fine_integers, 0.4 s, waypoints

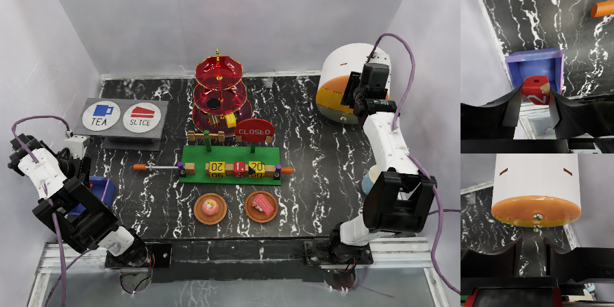R 427 -384 228, 81 -27 -52, -32 -95 1, 40. L 195 483 116, 36 -6 -93, -18 -98 0, 43. Camera -189 3 940, 51 1 -86, -1 -100 -2
42742,-38358,22762,25716,-4091,14410,3978,19523,48325,11581,30482,-2708,5714,4253

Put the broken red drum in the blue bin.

42740,-38360,22768,25714,-4092,14412,3955,19960,48082,11291,30208,-2776,6186,3174
